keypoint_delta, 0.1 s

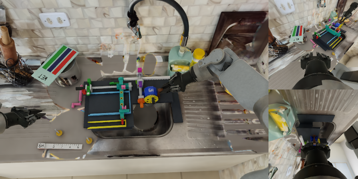R 122 829 448, -70 71 -5, 6 0 -100, 14. L -377 792 327, 37 78 50, 80 0 -60, 21. Camera 952, 0 88 48, 100 0 0

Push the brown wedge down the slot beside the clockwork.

R500506500501500486499500514 L500500500500500500500500500
